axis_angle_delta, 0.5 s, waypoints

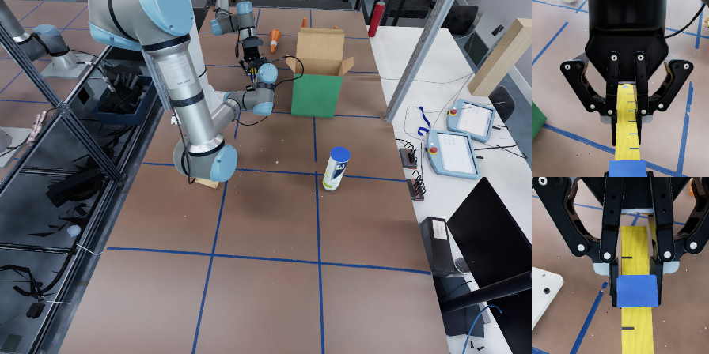R 302 -3 132, -21 62 -76, 94 33 0, 23. L 283 54 165, 18 -52 -83, -95 -33 0, 30. Camera 421 -1128 995, -4 57 -82, 100 7 0

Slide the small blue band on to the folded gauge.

right position: 0.0 0.0 0.0; gripper: 0.0
left position: 0.1 -0.3 -0.1; gripper: 0.5
